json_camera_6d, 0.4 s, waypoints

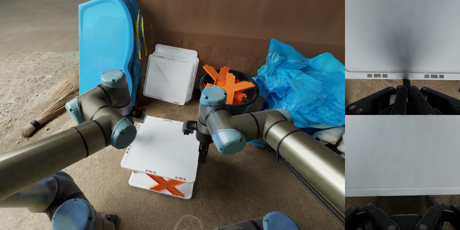R 123 156 769, 0 67 74, 23 -72 66, 88. L -185 94 806, -1 67 74, -22 72 -66, 0. Camera 853, 0 -67 -74
{"right": {"position": [0.123, 0.156, 0.769], "rotation": [-0.974, -0.165, 0.156, 0.227, -0.720, 0.656], "gripper": 0.088}, "left": {"position": [-0.185, 0.094, 0.806], "rotation": [0.975, 0.169, -0.142, -0.221, 0.721, -0.657], "gripper": 0.000}}

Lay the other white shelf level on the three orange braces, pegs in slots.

{"right": {"position": [0.123, 0.157, 0.770], "rotation": [-0.974, -0.165, 0.155, 0.226, -0.720, 0.656], "gripper": 0.088}, "left": {"position": [-0.185, 0.095, 0.807], "rotation": [0.975, 0.169, -0.143, -0.221, 0.722, -0.656], "gripper": 0.000}}
